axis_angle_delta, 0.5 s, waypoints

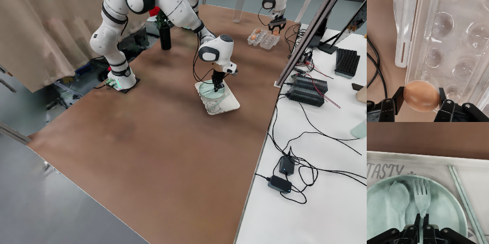R 615 -299 32, 1 1 -100, 77 -64 0, 7. L 819 684 49, 24 23 -94, -95 -16 -28, 55. Camera 821 -1098 778, -29 50 -82, 87 49 -2

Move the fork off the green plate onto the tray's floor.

right position: 5.8 -5.3 5.0; rotation: -0.38 0.80 -0.45 1.0; gripper: 0.0
left position: -2.2 -1.5 4.7; rotation: -0.32 0.15 0.93 15.9; gripper: 1.6
